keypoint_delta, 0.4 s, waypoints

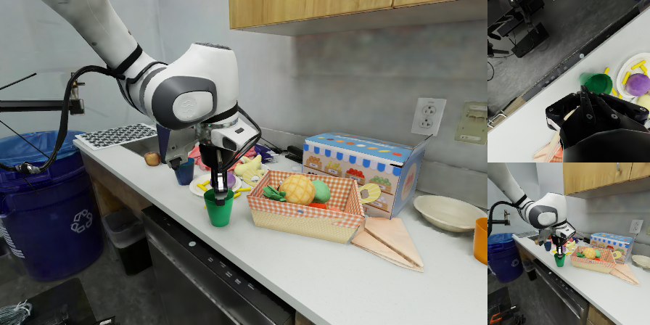R -63 313 532, -4 99 16, -16 -17 97, 2. Camera 403, -1 38 93, 100 2 0

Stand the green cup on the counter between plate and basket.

R501502501500499505502501496
